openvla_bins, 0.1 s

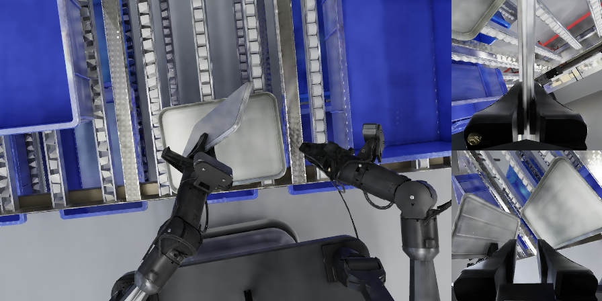R 174 1 778, -70 -35 62, 45 45 77, 25. L -42 -25 787, 18 -80 57, -79 -46 -40, 4. Camera 1118, 0 -8 -100

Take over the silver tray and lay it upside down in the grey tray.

128 128 128 128 128 128 81 129 128 130 129 106 140 0
